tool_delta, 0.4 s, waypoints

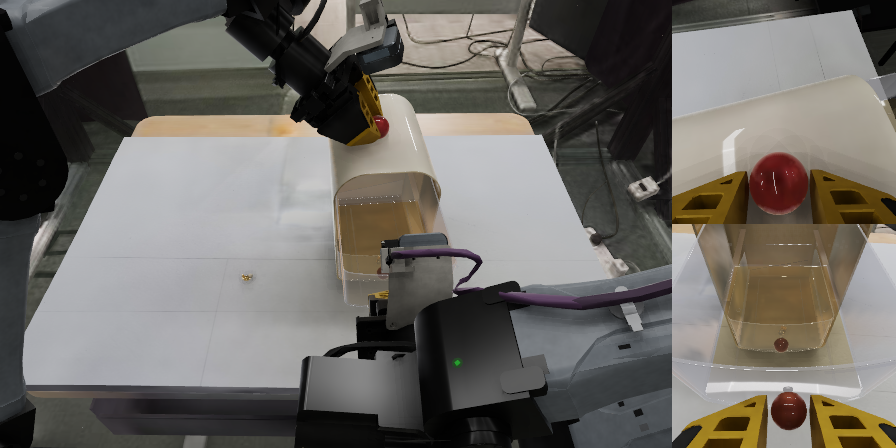R 62 415 272, -2 45 89, 100 -3 4, 17. L 38 333 462, 73 67 -13, -17 -1 -99, 26. Camera 559, -1 74 67, 100 1 0

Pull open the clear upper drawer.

R497501488500498500483 L500500500500501499489
